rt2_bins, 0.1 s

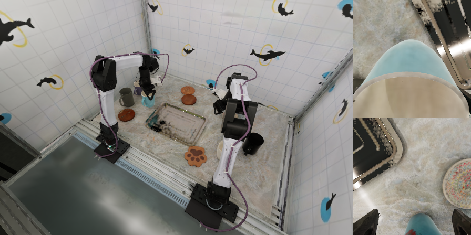R 432 -156 132, 14 23 -96, 87 -50 1, 73. L 339 294 125, -1 -1 -100, -51 -86 1, 82. Camera -249 -264 783, 58 34 -74, 51 -86 0

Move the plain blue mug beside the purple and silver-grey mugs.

0 132 139 121 126 129 133 82 135 142 124 128 127 131 79
